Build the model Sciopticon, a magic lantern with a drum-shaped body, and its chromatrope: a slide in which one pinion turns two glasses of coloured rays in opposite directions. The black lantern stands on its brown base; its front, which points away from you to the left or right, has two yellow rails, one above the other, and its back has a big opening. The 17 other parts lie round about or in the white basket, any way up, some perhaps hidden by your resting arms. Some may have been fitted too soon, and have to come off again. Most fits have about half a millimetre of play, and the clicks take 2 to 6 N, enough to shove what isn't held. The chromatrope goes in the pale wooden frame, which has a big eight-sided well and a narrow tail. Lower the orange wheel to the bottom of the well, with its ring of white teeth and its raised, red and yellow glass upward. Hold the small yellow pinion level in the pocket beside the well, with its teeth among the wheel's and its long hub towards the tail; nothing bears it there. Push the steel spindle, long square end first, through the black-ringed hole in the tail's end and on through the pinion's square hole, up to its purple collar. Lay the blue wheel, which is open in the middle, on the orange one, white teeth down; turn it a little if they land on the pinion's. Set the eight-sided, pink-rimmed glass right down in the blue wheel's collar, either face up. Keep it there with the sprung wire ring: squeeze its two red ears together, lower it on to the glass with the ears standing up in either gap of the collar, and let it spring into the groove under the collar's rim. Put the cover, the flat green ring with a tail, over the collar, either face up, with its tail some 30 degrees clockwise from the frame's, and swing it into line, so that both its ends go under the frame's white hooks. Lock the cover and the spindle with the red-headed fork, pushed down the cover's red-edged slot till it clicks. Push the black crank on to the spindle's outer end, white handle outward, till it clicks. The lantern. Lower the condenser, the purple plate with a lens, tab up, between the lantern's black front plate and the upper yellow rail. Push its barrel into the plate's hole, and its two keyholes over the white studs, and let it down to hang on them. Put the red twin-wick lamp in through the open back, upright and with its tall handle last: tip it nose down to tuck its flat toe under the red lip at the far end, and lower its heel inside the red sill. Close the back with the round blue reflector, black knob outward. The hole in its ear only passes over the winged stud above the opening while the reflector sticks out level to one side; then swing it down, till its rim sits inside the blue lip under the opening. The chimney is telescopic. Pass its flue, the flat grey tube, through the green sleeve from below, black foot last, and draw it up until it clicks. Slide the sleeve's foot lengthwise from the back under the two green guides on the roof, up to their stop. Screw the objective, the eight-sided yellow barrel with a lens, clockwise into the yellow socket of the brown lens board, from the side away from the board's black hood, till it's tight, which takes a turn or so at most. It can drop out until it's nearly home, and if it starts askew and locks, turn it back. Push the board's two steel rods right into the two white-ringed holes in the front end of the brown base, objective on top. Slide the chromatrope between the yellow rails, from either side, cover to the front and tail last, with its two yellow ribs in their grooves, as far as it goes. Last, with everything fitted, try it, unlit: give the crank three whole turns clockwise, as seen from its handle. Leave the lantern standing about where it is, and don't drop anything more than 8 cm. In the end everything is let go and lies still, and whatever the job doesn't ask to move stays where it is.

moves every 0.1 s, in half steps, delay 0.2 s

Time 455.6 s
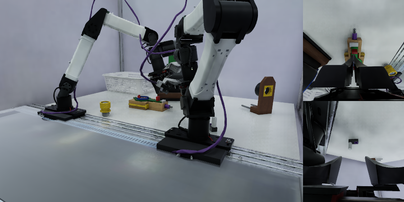C514 R545545433518598500496501600083 L507550501531594485450502413000

R505498509
R503498505
R501500502
hold
